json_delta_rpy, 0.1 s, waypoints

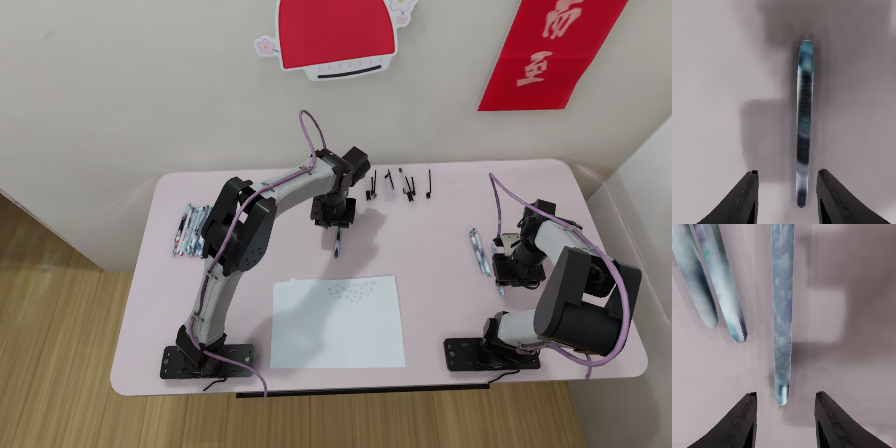R 164 -381 35, -5 -2 -100, -4 -100 2, 30. L 321 27 53, 1 0 -100, -15 -99 0, 30. Camera -160 25 934, 48 0 -88, -2 -100 -1

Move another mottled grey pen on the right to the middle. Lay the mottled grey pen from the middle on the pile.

{"right": {"position": {"x": 3.1, "y": -1.4, "z": 2.5}, "rotation": {"roll": 0.0, "pitch": -1.4, "yaw": -0.5}, "grip": 0.33}, "left": {"position": {"x": -4.4, "y": -2.2, "z": -12.1}, "rotation": {"roll": 1.0, "pitch": 1.1, "yaw": 0.1}}}
